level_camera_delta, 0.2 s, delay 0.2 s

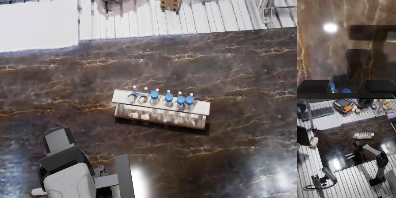R -163 768 186, 7 99 8, 18 7 -98, 16. Camera 805, 0 86 50, 100 0 0

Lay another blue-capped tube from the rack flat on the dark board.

R498520488491505506484
